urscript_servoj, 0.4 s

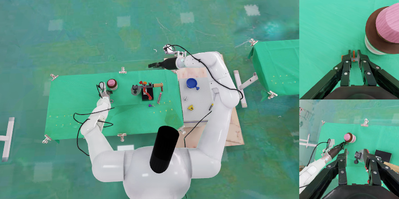R joints 121 -66 -73 43 -70 -75 100, 589 -6 457, 33 64 -70, 25 -77 -59, 36. L joints -66 61 62 -44 155 33 -139, 583 402 40, 56 19 -80, 24 -97 -7, 15. Camera 55 30 1415, 30 -1 -95, -3 -100 0
servoj([2.1147, -1.1447, -1.2721, 0.7472, -1.2238, -1.3014, 1.7383]) # right
rq_move(160) # right
servoj([-1.1602, 1.0710, 1.0887, -0.7727, 2.7004, 0.5818, -2.4184]) # left
rq_move(216) # left

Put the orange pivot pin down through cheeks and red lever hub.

rq_move(159) # right
servoj([-1.1871, 1.1310, 1.1041, -0.5906, 2.6201, 0.4728, -2.3224]) # left
rq_move(218) # left
